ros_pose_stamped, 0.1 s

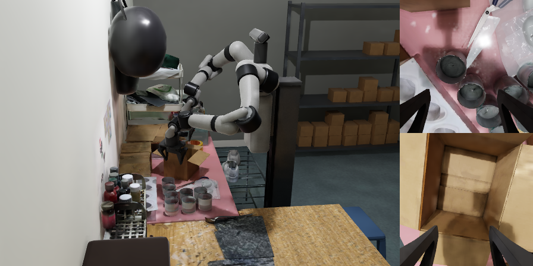R 327 -101 173, 9 21 -97, 95 -30 2, 53. L 389 126 159, -6 -18 -98, -83 55 -5, 73. Camera 453 1796 897, -10 -93 -34, -99 11 0
right_pose: {position: {x: 0.3271, y: -0.1013, z: 0.1726}, orientation: {x: -0.800, y: -0.588, z: -0.099, w: 0.061}}
right_gripper: {position: 0.0534}
left_pose: {position: {x: 0.3894, y: 0.1260, z: 0.1589}, orientation: {x: 0.470, y: -0.878, z: 0.064, w: 0.068}}
left_gripper: {position: 0.0730}

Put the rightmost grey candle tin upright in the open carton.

right_pose: {position: {x: 0.3303, y: -0.0939, z: 0.1667}, orientation: {x: -0.812, y: -0.570, z: -0.108, w: 0.069}}
right_gripper: {position: 0.0544}
left_pose: {position: {x: 0.3981, y: 0.1237, z: 0.1468}, orientation: {x: 0.515, y: -0.852, z: 0.069, w: 0.071}}
left_gripper: {position: 0.0738}
